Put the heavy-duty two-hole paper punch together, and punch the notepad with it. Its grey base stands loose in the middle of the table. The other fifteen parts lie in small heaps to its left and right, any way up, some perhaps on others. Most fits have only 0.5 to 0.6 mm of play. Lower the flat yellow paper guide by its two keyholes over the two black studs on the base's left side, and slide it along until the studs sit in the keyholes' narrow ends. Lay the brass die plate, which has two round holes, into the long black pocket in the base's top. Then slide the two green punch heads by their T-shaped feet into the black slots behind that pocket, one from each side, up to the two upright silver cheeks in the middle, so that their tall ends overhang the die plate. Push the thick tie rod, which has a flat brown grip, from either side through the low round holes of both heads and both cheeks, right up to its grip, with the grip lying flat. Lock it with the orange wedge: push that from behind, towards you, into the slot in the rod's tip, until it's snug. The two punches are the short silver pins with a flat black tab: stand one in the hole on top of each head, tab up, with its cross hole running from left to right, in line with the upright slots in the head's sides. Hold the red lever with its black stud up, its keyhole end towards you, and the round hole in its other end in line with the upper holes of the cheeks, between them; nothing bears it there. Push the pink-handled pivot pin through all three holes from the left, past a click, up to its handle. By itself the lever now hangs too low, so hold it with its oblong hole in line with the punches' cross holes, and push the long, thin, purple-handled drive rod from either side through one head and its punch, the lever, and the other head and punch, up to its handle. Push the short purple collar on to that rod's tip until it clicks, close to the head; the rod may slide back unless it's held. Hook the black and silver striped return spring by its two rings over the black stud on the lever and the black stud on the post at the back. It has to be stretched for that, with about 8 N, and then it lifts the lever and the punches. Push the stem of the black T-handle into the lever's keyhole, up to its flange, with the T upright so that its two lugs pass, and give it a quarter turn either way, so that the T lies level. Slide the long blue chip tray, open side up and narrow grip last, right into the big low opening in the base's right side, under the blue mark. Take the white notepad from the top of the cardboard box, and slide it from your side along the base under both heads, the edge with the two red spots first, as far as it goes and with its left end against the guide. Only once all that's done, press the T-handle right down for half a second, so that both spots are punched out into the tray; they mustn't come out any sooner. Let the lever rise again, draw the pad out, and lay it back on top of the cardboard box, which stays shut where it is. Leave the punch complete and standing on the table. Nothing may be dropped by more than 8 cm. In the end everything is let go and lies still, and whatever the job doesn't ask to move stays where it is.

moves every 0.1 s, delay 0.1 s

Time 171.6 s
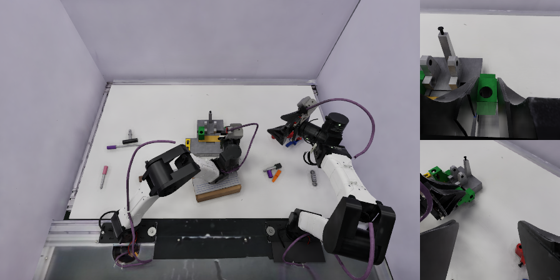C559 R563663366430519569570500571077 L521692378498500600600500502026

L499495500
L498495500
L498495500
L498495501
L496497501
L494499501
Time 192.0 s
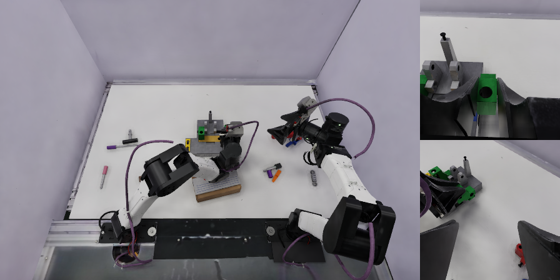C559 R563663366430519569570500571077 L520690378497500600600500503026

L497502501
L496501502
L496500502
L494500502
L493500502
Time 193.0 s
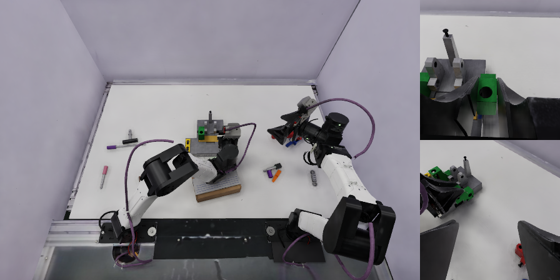C559 R563663366430519569570500571077 L519691378499500600600500501026

L496500502
L496500502
L496500502
L496500502
L496500502
L497500502
L497500501
L498500501
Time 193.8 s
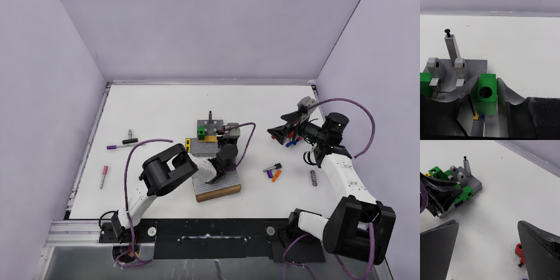C559 R563663366430519569570500571077 L518691378499500600600500501026

L498500501
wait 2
L496500501
L493500501
L492500501
L491500501
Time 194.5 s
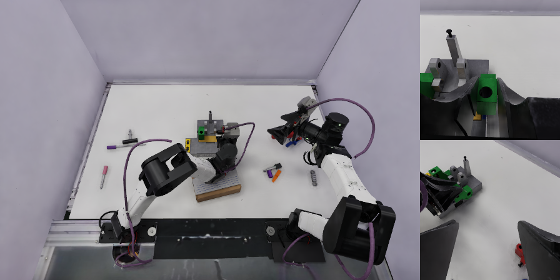C559 R563663366430519569570500571077 L517691378499500600600501501026

L491500501
L493500501
L492500500
L490500500
L490500500
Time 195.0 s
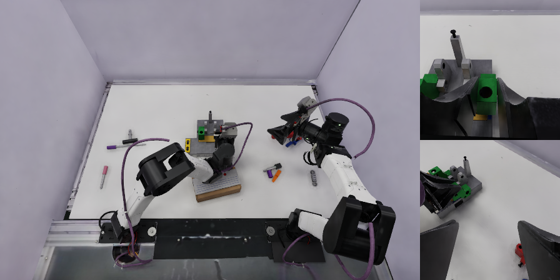C559 R563663366430519569570500571077 L515691378500501600600501500026

L488500500
L486500501
L484500501500497501490
L481500501500496502490
L500500500500500500490
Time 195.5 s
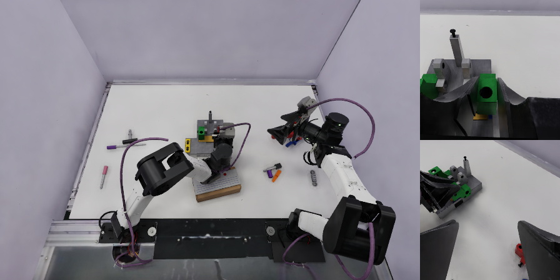C559 R563663366430519569570500571077 L515691378503501600600499497026

L500500500500500500490
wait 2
L500500500500497501490
L502501499499495501490
L501500499499495501490
L501500500499496501490
L501500500500496500490
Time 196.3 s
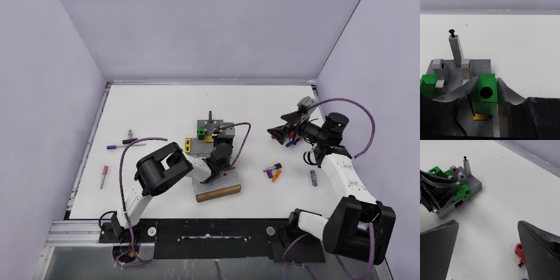C559 R563663366430519569570500571077 L515691378504501600600499496026

L501501499500496500490
L501500499500496500490
L501500499500497500490
hold
L498498498501500498516
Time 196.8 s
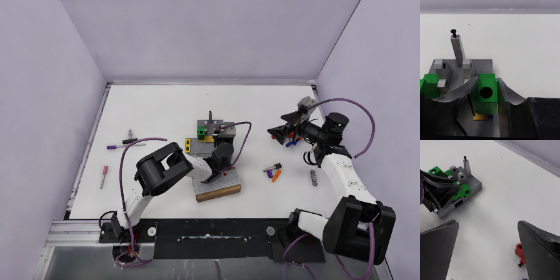C559 R563663366430519569570500571077 L515691378501502600600500499026

L495496497502502497516
L495496497502503497515
L498498497502504498500
L499500496499505502500
L499501496497505505500
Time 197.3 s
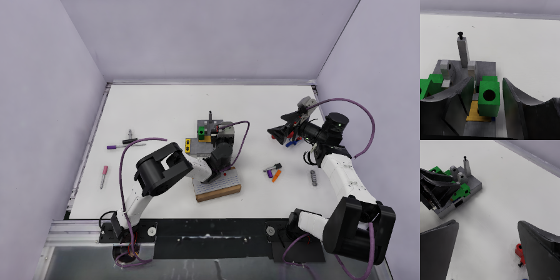C559 R563663366430519569570500571077 L513690378498500600600497502041

L503492498498505504500
L506485501499505503500
L506490501499505503500
L507495501499506503500
L506499500498506503500
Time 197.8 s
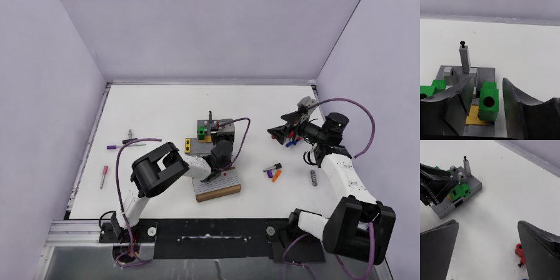C559 R563663366430519569570500571077 L513685378498500600600496502041

L505502500498506503500
L505501500498505503500
L505500500499505502500
L505500500499505502500
L505501500499505501500
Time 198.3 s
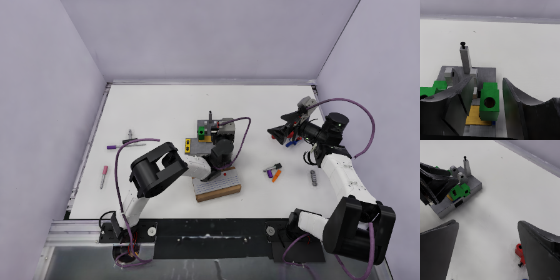C559 R563663366430519569570500571077 L513685378498501600600498502041

L504502499500504501500
L502503499
L500503499
L499504499
L498503499
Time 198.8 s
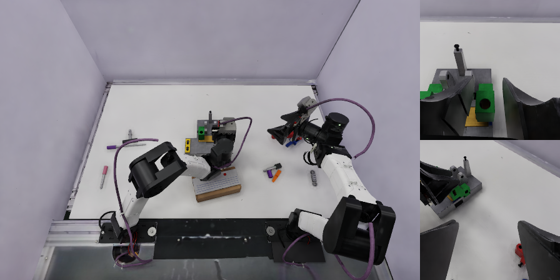C559 R563663366430519569570500571077 L515684379503501600600499497041

L498503499
L498503499
L498502499
hold
hold
